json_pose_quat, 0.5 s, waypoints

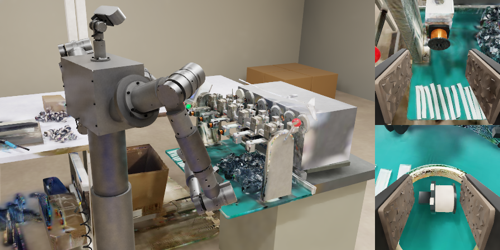R 417 -116 25, 71 3 -71, 4 -100 0, 39. L 513 291 255, 69 -15 -71, -21 -98 1, 46. Camera -563 -1214 843, 55 76 -34, 81 -59 0
{"right": {"position": [0.417, -0.116, 0.025], "rotation": [0.010, -0.923, -0.020, -0.384], "gripper": 0.039}, "left": {"position": [0.513, 0.291, 0.255], "rotation": [0.043, 0.920, -0.097, 0.378], "gripper": 0.046}}

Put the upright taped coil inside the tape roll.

{"right": {"position": [0.411, -0.114, 0.069], "rotation": [0.011, -0.923, -0.018, -0.384], "gripper": 0.046}, "left": {"gripper": 0.045}}
